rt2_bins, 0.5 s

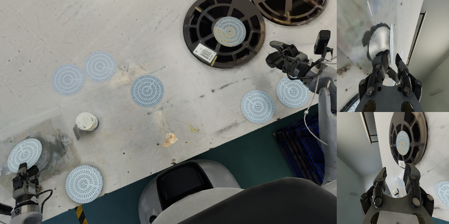R 399 -431 154, 86 18 -48, -47 -10 -88, 48. L 365 472 61, 88 5 -48, 47 3 88, 15. Camera 233 4 859, 15 -6 -99, -39 -92 0

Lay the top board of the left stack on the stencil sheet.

0 128 128 128 128 128 128 154 114 128 119 129 128 128 154
